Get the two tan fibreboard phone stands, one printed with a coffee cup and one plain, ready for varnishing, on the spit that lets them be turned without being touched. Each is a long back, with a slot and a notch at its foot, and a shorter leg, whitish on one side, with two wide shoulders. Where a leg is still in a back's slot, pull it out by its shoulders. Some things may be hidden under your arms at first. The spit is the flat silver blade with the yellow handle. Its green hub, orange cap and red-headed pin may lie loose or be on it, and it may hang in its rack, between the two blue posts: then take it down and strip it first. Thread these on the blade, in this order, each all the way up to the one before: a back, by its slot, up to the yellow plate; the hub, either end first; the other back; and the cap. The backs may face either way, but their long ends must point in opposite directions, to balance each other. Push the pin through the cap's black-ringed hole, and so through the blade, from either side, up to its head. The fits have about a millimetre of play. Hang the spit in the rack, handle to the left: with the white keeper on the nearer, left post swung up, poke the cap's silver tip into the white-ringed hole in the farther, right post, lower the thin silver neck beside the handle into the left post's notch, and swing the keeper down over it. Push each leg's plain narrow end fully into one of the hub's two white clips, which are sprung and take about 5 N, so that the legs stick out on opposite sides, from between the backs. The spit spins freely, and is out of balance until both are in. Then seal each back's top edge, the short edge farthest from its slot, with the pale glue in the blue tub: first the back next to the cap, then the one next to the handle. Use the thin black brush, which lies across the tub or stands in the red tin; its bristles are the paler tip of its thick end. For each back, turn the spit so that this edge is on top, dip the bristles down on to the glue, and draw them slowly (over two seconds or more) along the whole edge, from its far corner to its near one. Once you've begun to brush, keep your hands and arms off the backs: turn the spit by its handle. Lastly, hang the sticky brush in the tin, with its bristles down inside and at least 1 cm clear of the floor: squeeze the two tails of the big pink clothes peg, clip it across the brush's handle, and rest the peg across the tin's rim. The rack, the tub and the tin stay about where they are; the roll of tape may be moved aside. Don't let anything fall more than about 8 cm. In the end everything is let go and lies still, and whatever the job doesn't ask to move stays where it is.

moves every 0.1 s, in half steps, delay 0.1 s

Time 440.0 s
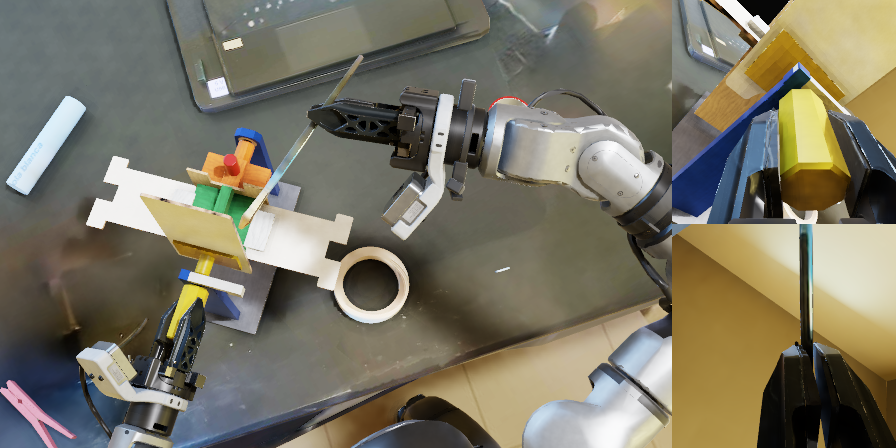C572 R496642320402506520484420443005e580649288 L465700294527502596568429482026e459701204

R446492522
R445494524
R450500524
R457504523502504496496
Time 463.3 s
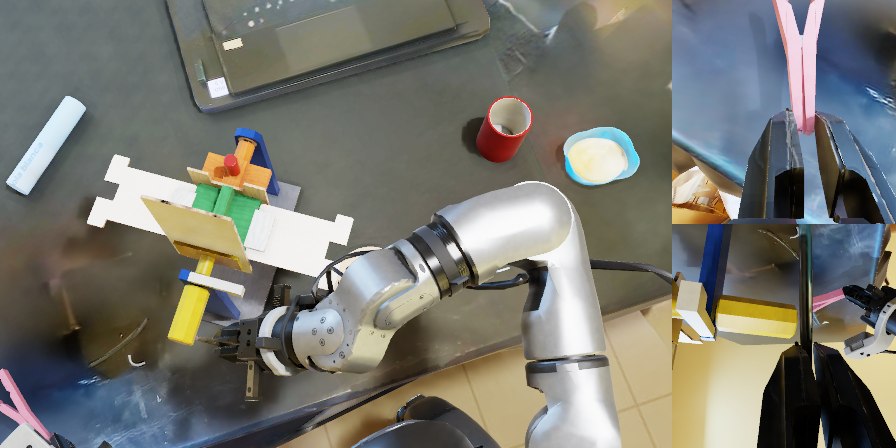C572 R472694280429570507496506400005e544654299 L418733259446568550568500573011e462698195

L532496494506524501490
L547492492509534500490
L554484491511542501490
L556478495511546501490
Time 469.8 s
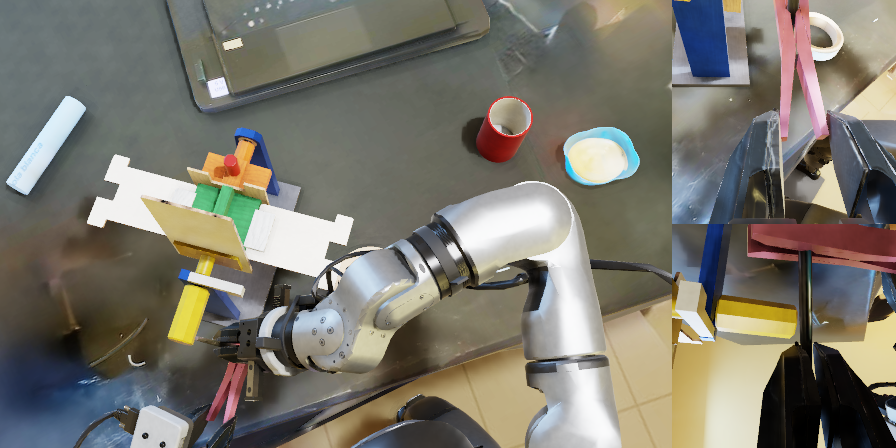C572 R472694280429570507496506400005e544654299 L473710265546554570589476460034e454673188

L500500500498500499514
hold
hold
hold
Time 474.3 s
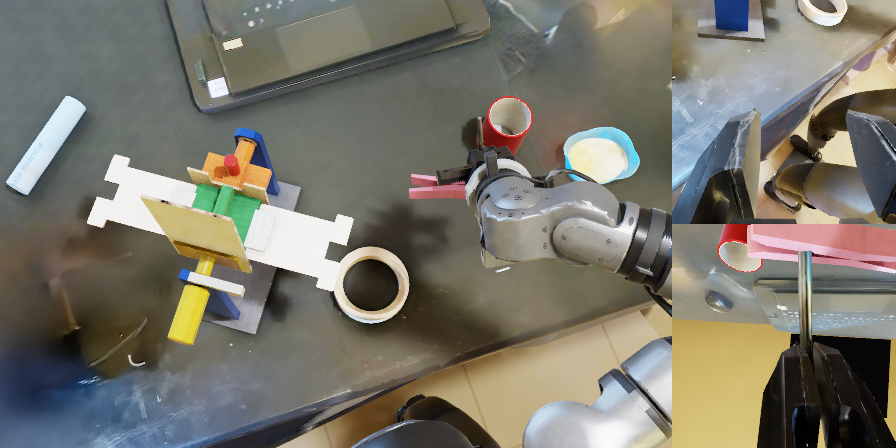C572 R542690332500572569402513486005e585648283 L461710247546555570589476461047e465674177

R548496555517528502496
R549494558518526504496
R552494562520528505496
R543496548516524504496
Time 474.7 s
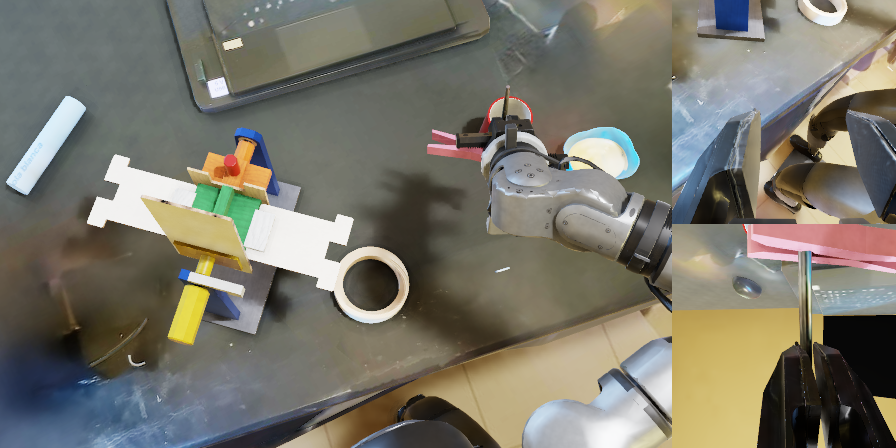C572 R551689343510564576401510505005e585649283 L461710247546555570589476461047e465674177

R539494547516522504496
R537494543516520504496
R538494544516522504496
R529496528510516503496
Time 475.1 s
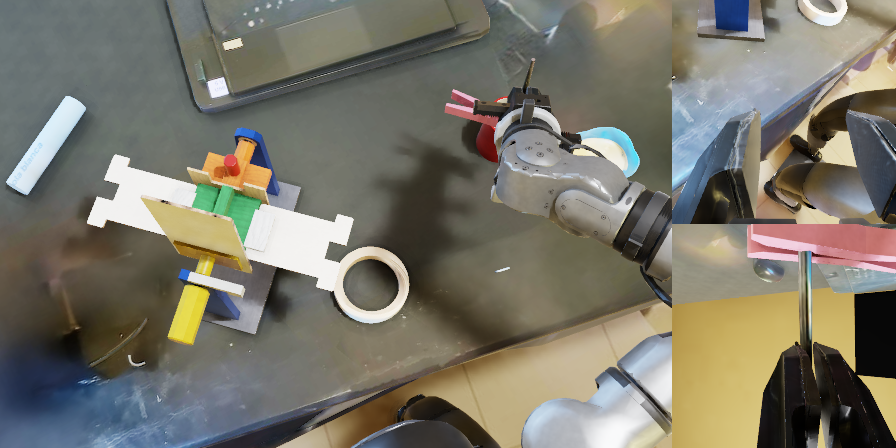C572 R555688349517558580401507516005e584650285 L461710247546555570589476461047e465674177

R526498524508512502496
R525498521508510502496
R524500523508512502496
R521498520508510502496
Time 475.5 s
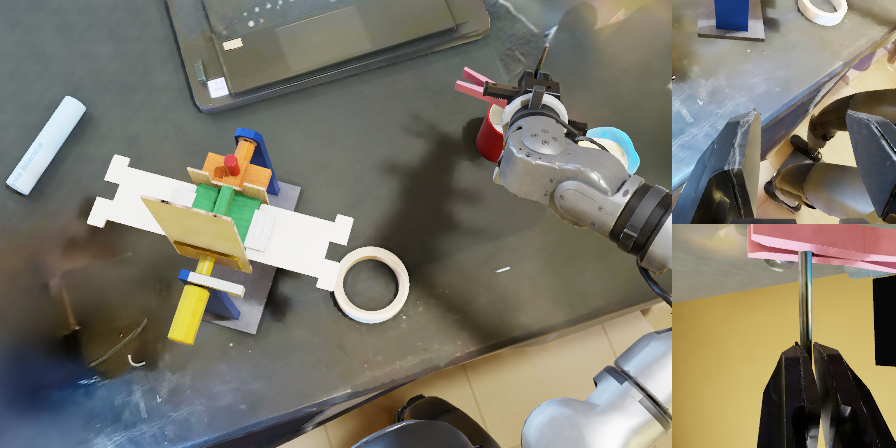C572 R558687354521554581403503523005e583651286 L461710247546555570589476461047e465674177

R518498518506510501496
R520498514504508500496
R520500514504508500496
R521500515506508501496
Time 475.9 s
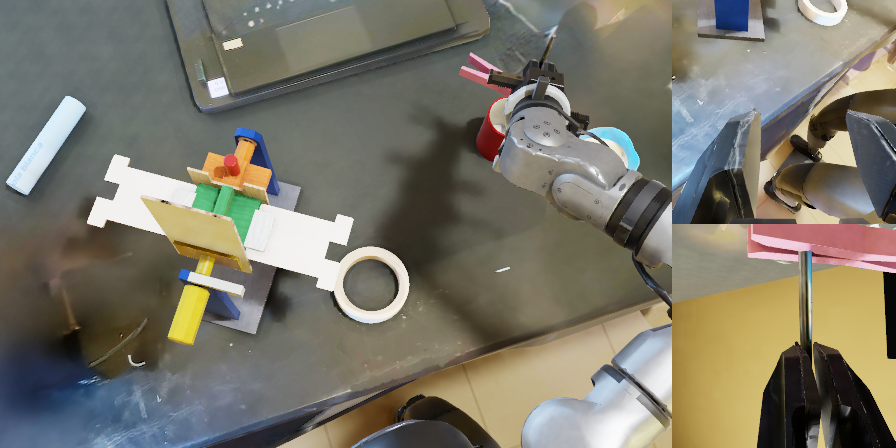C572 R560686356523552582403501526005e582651287 L461710247546555570589476461047e465674177

R517500511504506500496
R513500506
R510500503
R508500502
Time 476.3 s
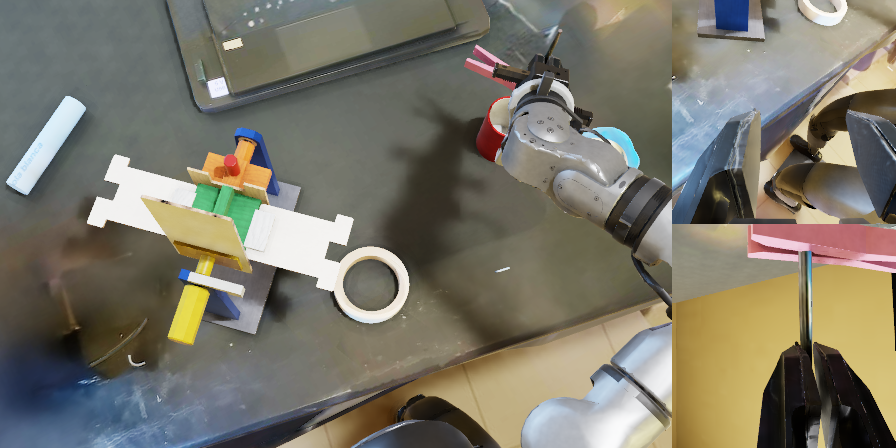C572 R561686358524551583404500528005e582652287 L461710247546555570589476461047e465674177

R508502502
R506502501
R509502500
R509500500
R509500500
R509500500
R509500500
R509500500
R509500500
R509500500
R508500502
R508502502
R506502501
R504502500
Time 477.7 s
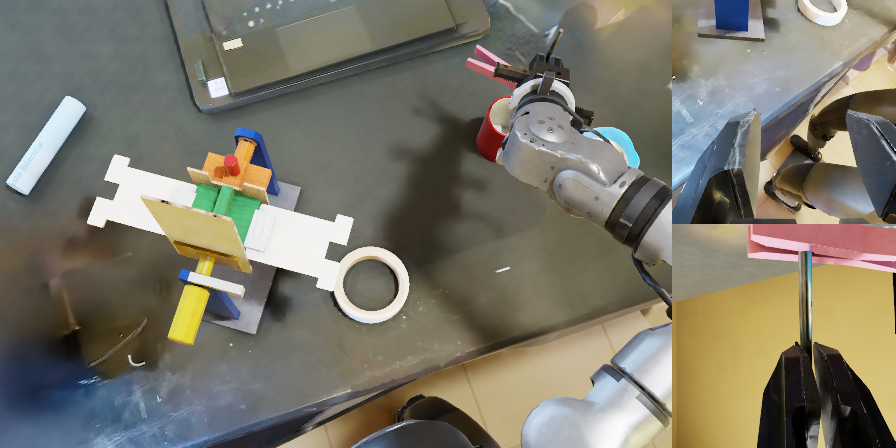C572 R561686358524551583404500528005e582652287 L461710247546555570589476461047e465674177

R504500500
R504500500
R504500500
R504502500
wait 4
R502504501
R500506500
R499520502
R497532501
R497546501
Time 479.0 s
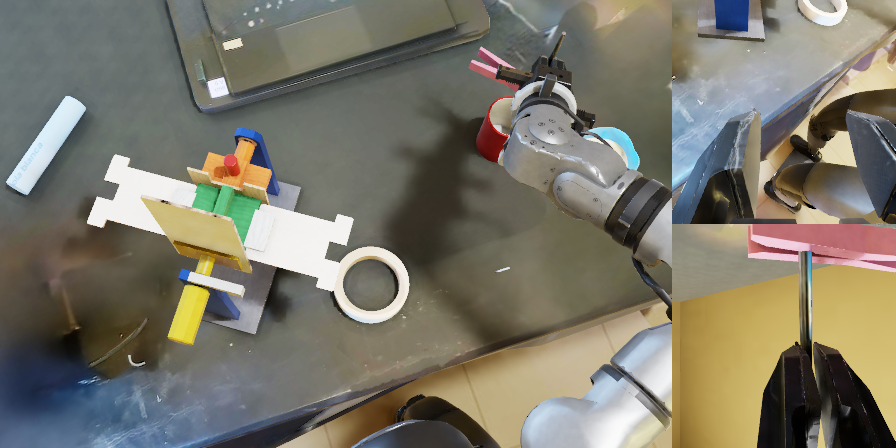C572 R562689358526551582404501529005e582652287 L461710247546555570589476461047e465674177

R499548502
R496550503
R498544504
R501530503
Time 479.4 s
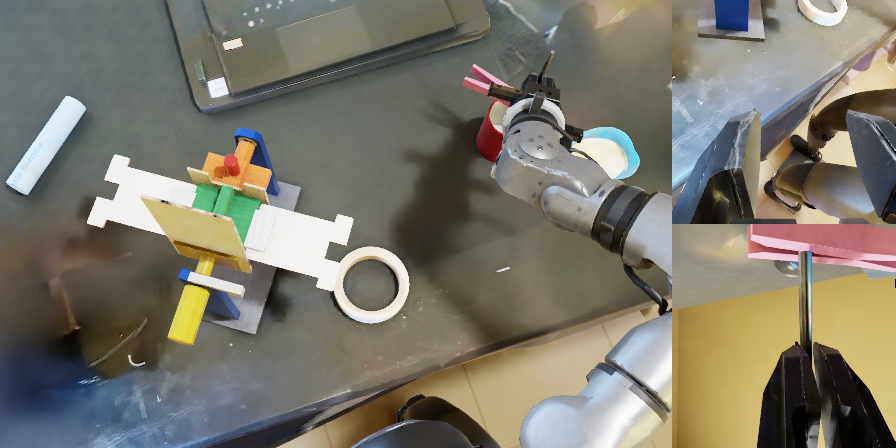C572 R562699358525551582404501529005e581656289 L461710247546555570589476461047e465674177

R501524503
R501522503
R499522502
R501514503
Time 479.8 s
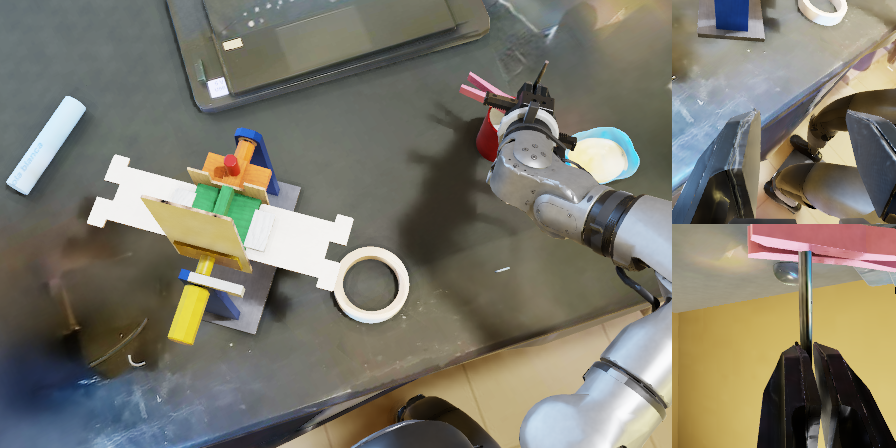C572 R562703358525551582404501529005e580658290 L461710247546555570589476461047e465674177

R501512503
R502514501
R502512501
R500510500
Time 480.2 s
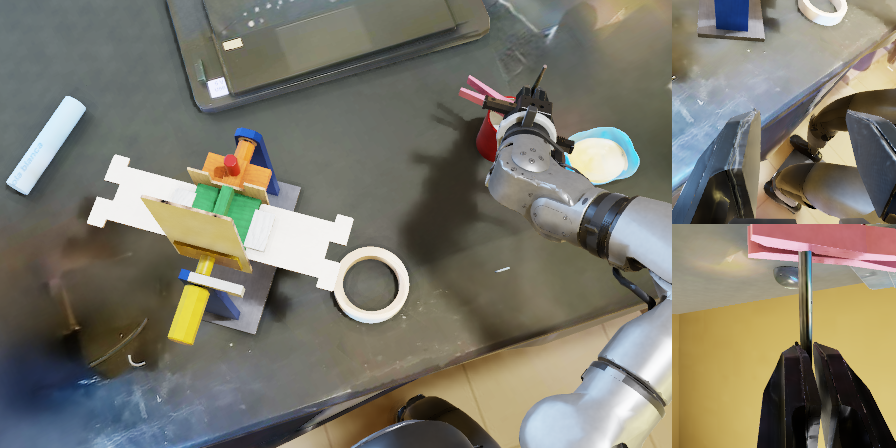C572 R562705358525551582404500529005e580659291 L461710247546555570589476461047e465674177

R499510502
R500510500
R502506501
hold
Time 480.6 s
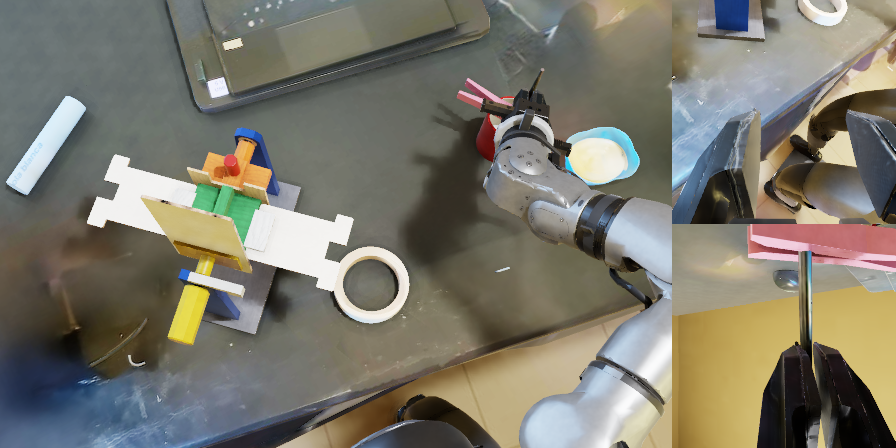C572 R562707358525551582404500529005e579660291 L461710247546555570589476461047e465674177

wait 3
R500502500
R500504500
R500504500500500500540
R500502500498500499540
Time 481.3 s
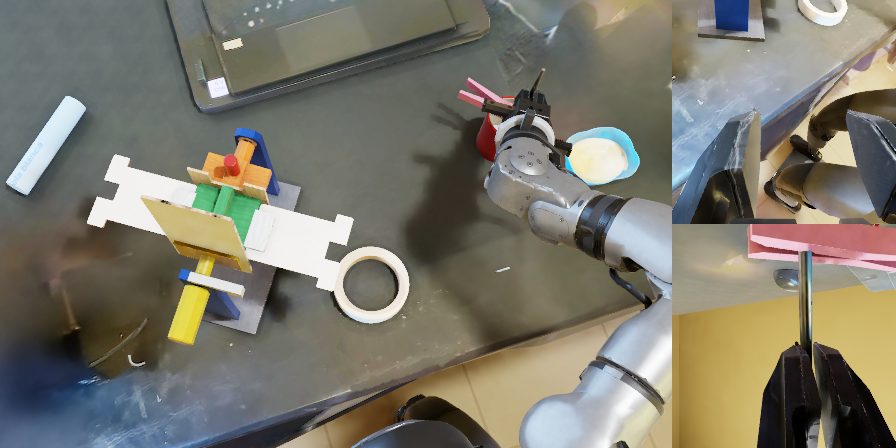C572 R562707358525550583404500529013e579661291 L461710247546555570589476461047e465674177

R498502499498498499531
R498502499498498499511
hold
hold
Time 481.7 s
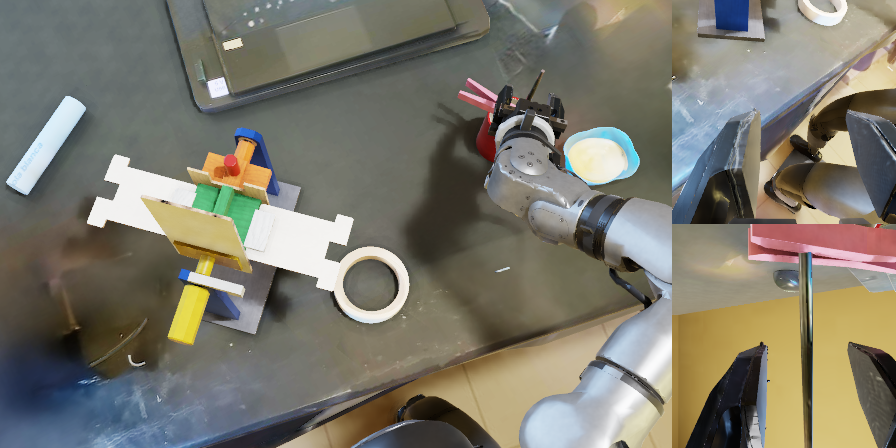C572 R562707358525551583404500529044e579661291 L461710247546555570589476461047e465674177

hold
hold
R496500489
R493500479
R486498457
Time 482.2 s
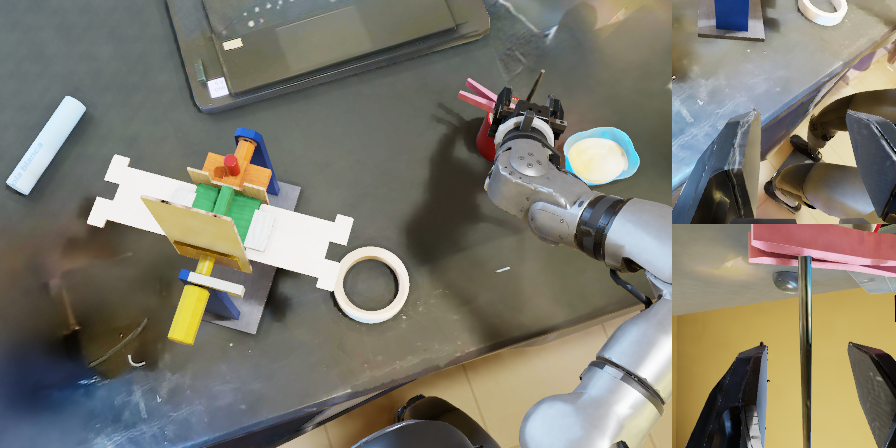C572 R562707357525551582404501528044e580660291 L461710247546555570589476461047e465674177

R483500440
R479492431
R477488435
R483488449
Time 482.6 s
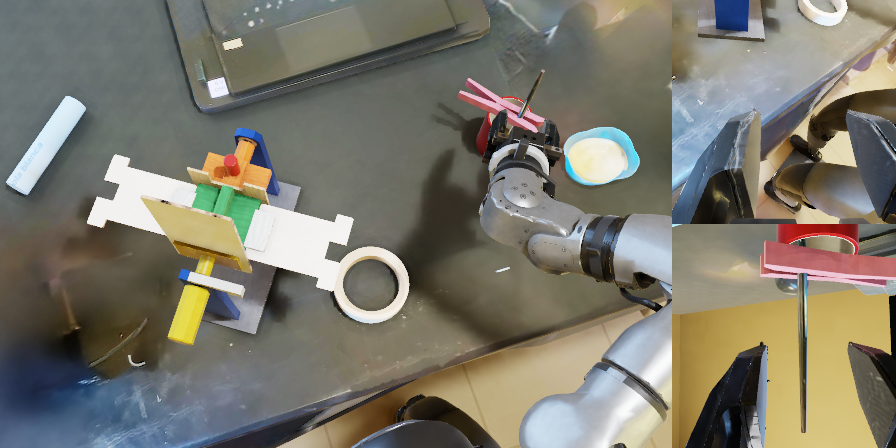C572 R559706348525550583404501529044e582659289 L461710247546555570589476461047e465674177

R486490457
R489490463
R491490469
R491492473
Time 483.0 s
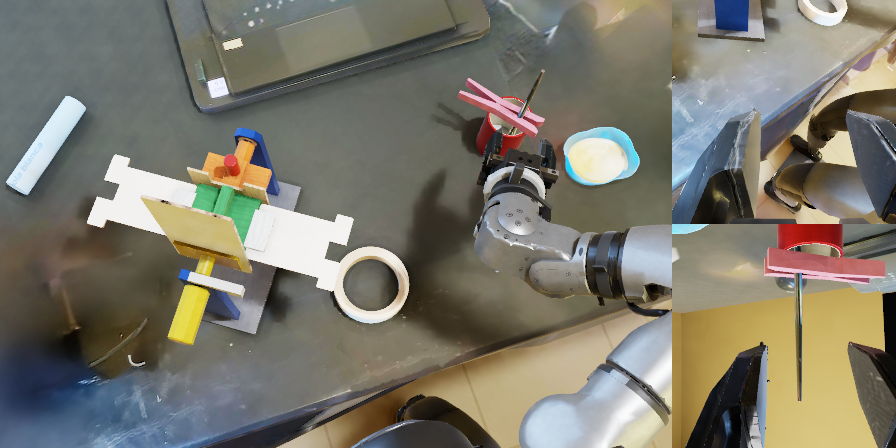C572 R557704341525550583404501529044e583658288 L461710247546555570589476461047e465674177

R491494478
R495494484
R496494487
R494494486
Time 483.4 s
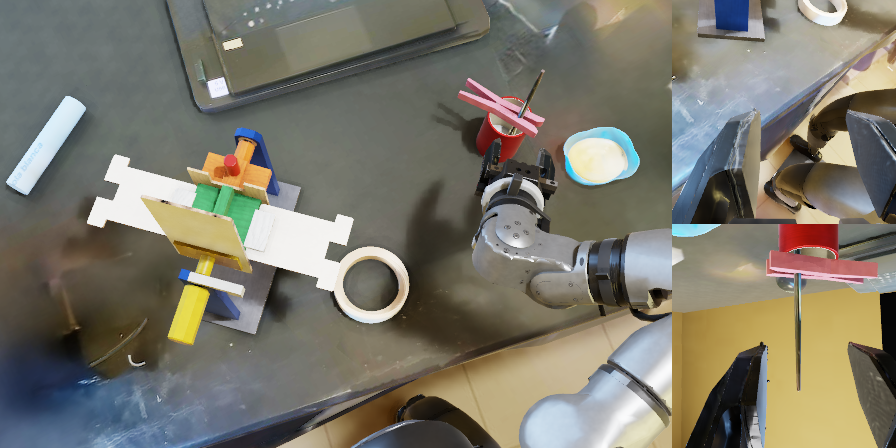C572 R557702338526550583404501529044e583657288 L461710247546555570589476461047e465674177

R493494483
R493494483
R495496488
R496498494
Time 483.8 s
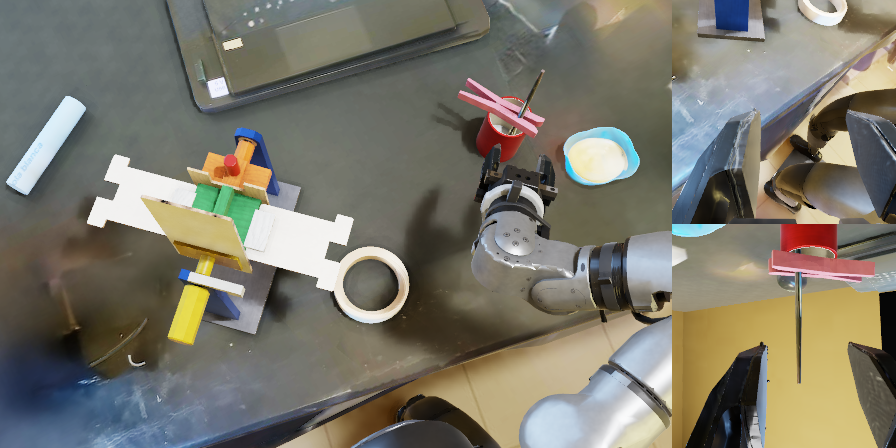C572 R556701336526550583404501529044e583657287 L461710247546555570589476461047e465674177

hold
hold
R496500498
R496500498
hold
hold
R497502496
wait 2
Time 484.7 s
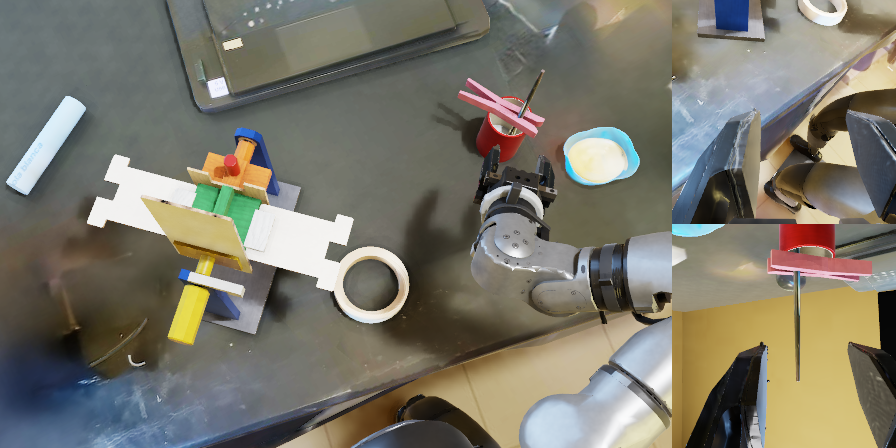C572 R556701335525550583404501529044e583657287 L461710247546555570589476461047e465674177

hold
hold
hold
hold
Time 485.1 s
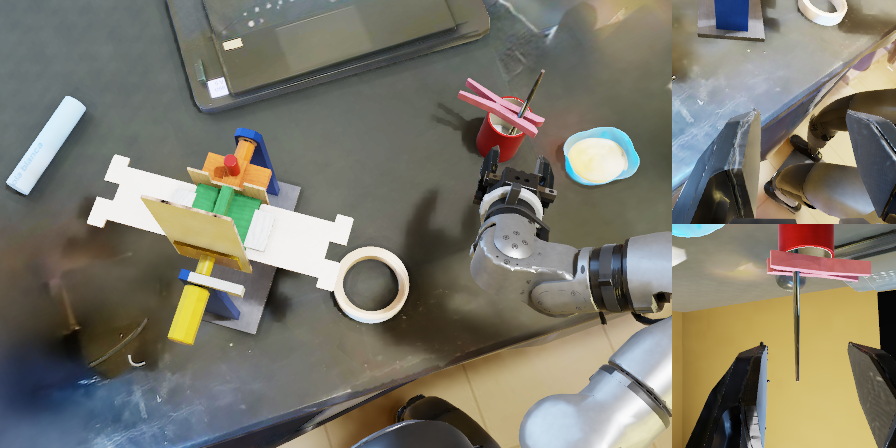C572 R555701335525550583404501529044e583657287 L461710247546555570589476461047e465674177

hold
hold
hold
hold
